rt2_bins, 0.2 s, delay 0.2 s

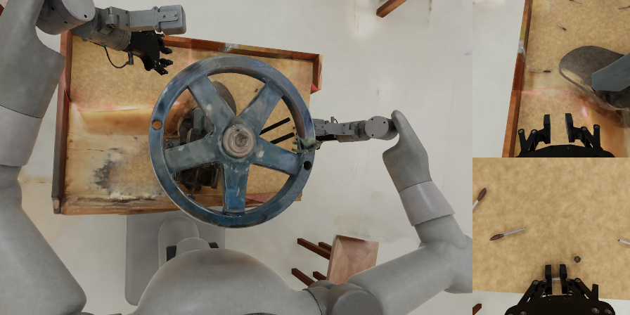R 376 -349 13, 0 47 -89, 100 0 0, 10. L 538 87 175, 6 -65 -75, -100 -10 0, 20. Camera 273 109 868, 4 -27 -96, -1 -96 27

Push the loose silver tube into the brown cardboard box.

0 128 119 128 130 128 125 215 128 128 128 128 128 128 179
